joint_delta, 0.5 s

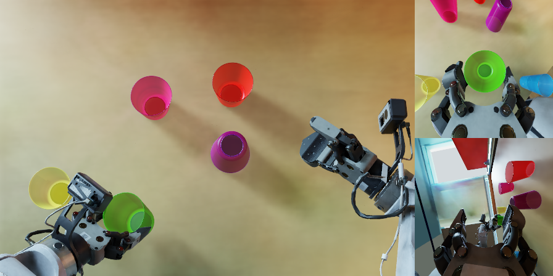R joints -91 -77 104 -100 12 12 60, 434 -185 201, 66 74 -10, -15 0 -99, 85. L joints 103 -50 -74 -120 47 -11 -37, 317 132 106, 48 -60 -64, -60 -75 27, 82. Camera 226 -5 1174, 21 -1 -98, -5 -100 0

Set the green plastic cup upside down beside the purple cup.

R500500500500500500500499 L431362468584247554463459
